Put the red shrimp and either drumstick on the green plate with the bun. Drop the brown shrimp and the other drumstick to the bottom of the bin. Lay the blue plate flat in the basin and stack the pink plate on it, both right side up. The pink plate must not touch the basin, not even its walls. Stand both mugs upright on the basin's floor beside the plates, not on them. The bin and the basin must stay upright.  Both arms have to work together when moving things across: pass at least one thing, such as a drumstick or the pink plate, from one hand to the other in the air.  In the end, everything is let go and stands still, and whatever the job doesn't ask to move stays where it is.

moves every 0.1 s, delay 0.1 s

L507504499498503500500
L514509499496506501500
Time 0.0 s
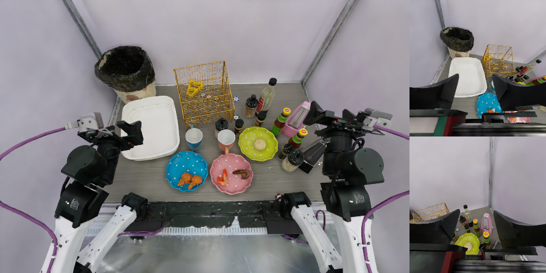C560 R592605338524472593597512478088 L436621337496502600598479504089

L525516498492511501500
L531521497490513502500
L534525497488513502500
L534525496488513503500
L532525496488512503500
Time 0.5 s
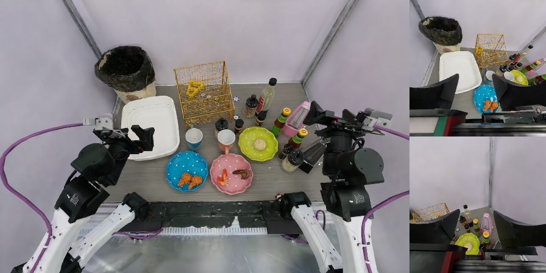C560 R592605338524472593597512478088 L448628335514512598598482488089

L531524496488512503500
L532523496489512503500
L535523495489514503500
L537522494489515503479
L538523493489516503479
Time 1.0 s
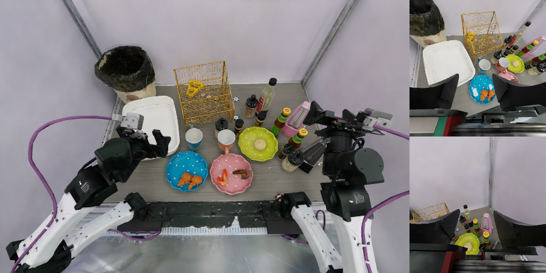C560 R592605338524472593597512478088 L459636334527526593596486476089

L539523493489516503484
L540522492489517503500
L540521492489517504500
L540521492490517504500
L540519492491517504500
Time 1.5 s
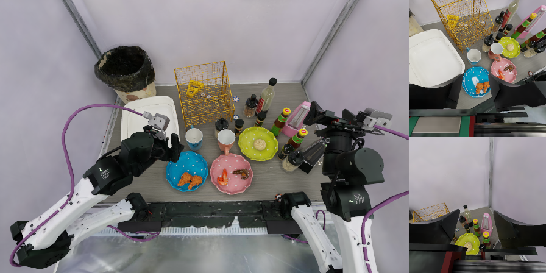C560 R592605338524472593597512478088 L474648332542544579590489458068

L540515492492517503500
L541512493493517503500
L543507493495518503500
L544503495496518502500
L545501496497519502500
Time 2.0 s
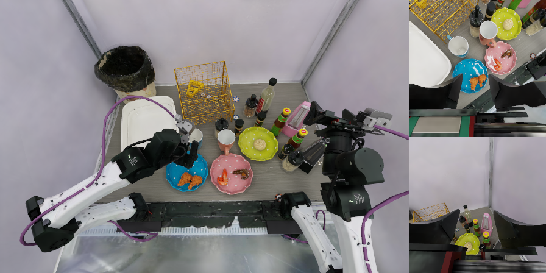C560 R592605338524472593597512478088 L487662329548563561582491444068

L545502497497518502500
L545503496497519503500
L546504496498519503500
L546504496498519503500
L545505496498519503500
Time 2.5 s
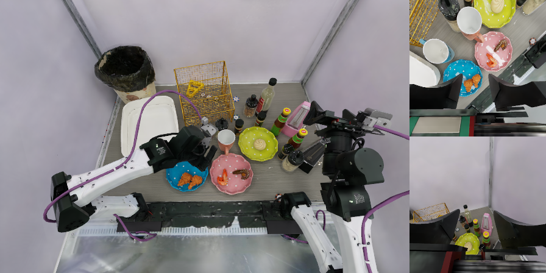C560 R592605338524472593597512478088 L500670327551574544571493430068

L545505496498519504500
L545505496498519505500
L544507495498519505500
L542509494498518507500
L539512492498518508500
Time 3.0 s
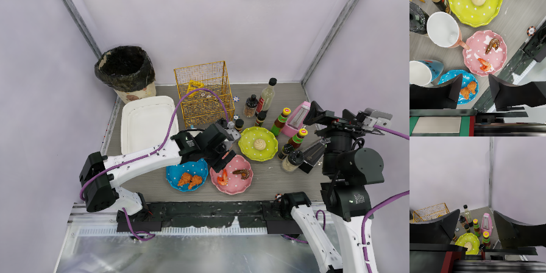C560 R592605338524472593597512478088 L516677327550581529556495418068

L538513492498518509500
L537513491498519510500
L535514491498519510500
L534514491498519511500
L522508491498514508500
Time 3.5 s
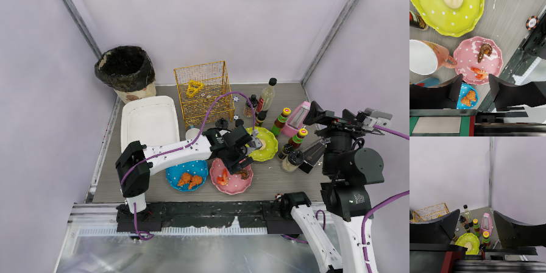C560 R592605338524472593597512478088 L531686325544588517540498408068

L519507492498513507500
L515506492499511507500
L518505493499511506500
L514504492499510505500
L508506491499508505500
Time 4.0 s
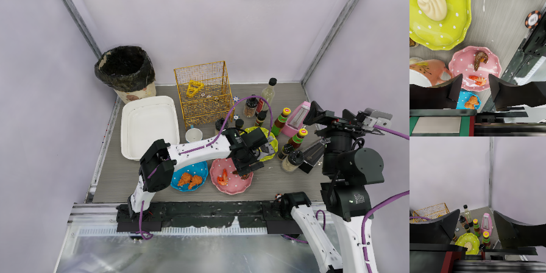C560 R592605338524472593597512478088 L539691325537592511529499404068

L505504493499507504500
L506502495500506502500
L507502495500506502500
L507503494500505502500
L508502495500505501500
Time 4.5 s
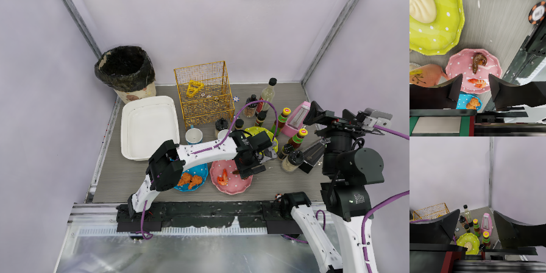C560 R592605338524472593597512478088 L540695324533594508525500403068

L508502495500505501500
L506501496500505501500
L505498497500504500500
L504495496500504500500
L503494496500503500500
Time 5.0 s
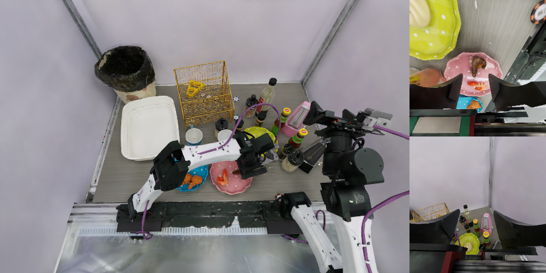C560 R592605338524472593597512478088 L542698323532595507522500402068

L503493496500503500500
L503494496
L502495496
L502495496
L502495496
L502495496
L502495496
L503495495
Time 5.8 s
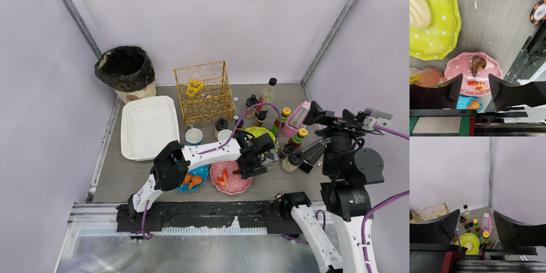C560 R592605338524472593597512478088 L542697323532595507522500402068

L503496496
L502497497
L500499498
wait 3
L501502498
L501505498
L502506498
L502509497
L503512497
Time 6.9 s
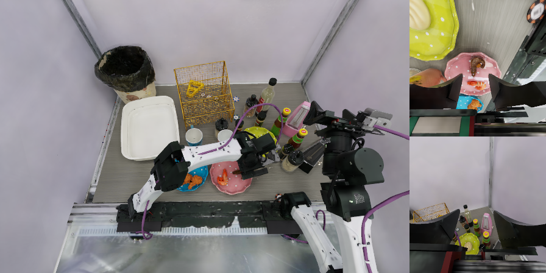C560 R592605338524472593597512478088 L543697322531595507520501402068

L503513497
L502515497
L501517497
L501516497
L501516497
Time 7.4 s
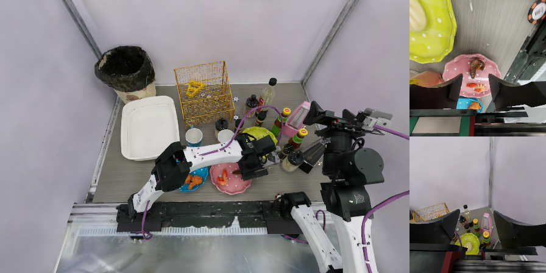C560 R592605338524472593597512478088 L543699322532595507519501402068

L501516497
L501515498
L501516498
L501516499
L500516498
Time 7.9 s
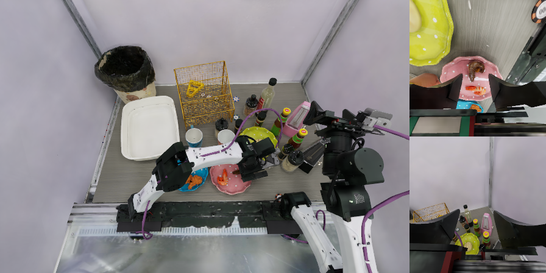C560 R592605338524472593597512478088 L544702322532595507519501402068

L500516498
L500516498
L500515498
L500516498
L500516498
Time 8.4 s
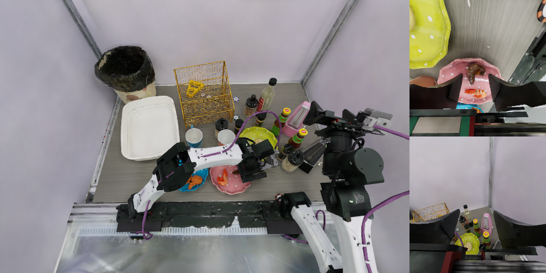C560 R592605338524472593597512478088 L544705322532595507519501402068

L500516498
L500516498
L499516498
L499515498
L499516498
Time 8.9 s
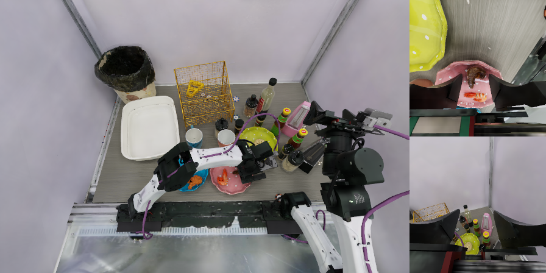C560 R592605338524472593597512478088 L544709322532595507519501402068

L500500500
hold
L500499500
hold
L500500500500500500460
L500500500500500500460
L500499500500500500460
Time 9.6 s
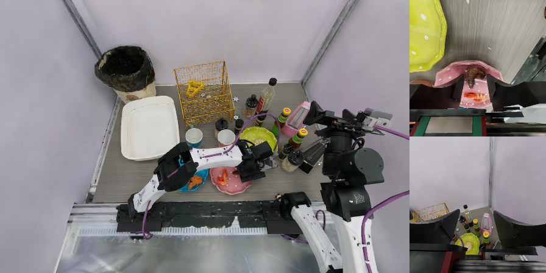C560 R592605338524472593597512478088 L544709322532595506519501402058

L500500500500500500460
L500500500500500500460
L500499500500500500460
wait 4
R495506499497499500500 L500485500
R490512498495498501500 L500471500
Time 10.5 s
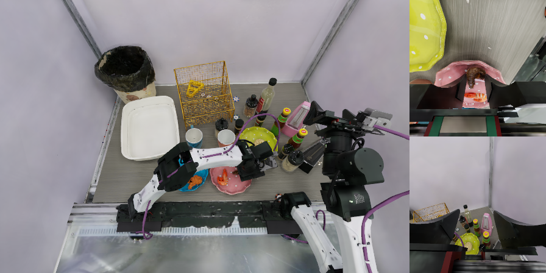C560 R592605338524472593597512479088 L544709322531595506519500402046

R485519496492498501500 L496459504500499498490
R486523494490500500500 L491452507501497497490
R492525492489503499500 L484451509500496497490
R495529491487506499500 L478445515501494495490
R496532490486507499500 L475441524503491491490
